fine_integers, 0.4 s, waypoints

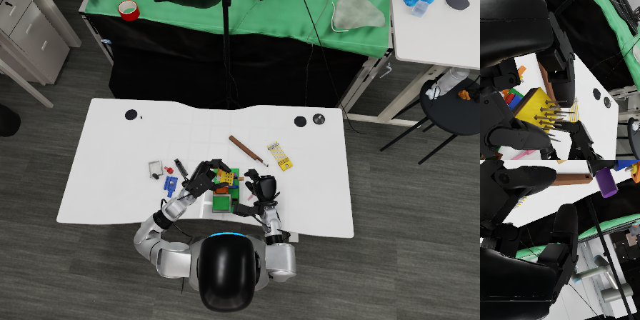R 293 -65 113, 61 44 -66, 69 12 72, 24, tips 4 70 133, 2 102 128, -42 45 65. L 269 11 212, -8 -88 -46, -98 16 -13, 33, tips 13 -64 127, 12 -105 132, -36 -43 61. Camera -3 -33 1091, 36 0 -93, -2 -100 0
29306,-6460,11310,15591,21413,11463,2402,410,6965,13294,234,10185,12797,-4240,4531,6458,26884,1119,21236,13602,-17357,9780,3274,1330,-6395,12701,1192,-10459,13227,-3630,-4271,6053

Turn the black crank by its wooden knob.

29032,-5114,7956,16787,20726,12727,3101,417,7005,13284,233,10188,12798,-4240,4531,6455,26879,1100,21234,13600,-17353,9787,0,1330,-6395,12701,1189,-10471,13230,-3630,-4272,6047
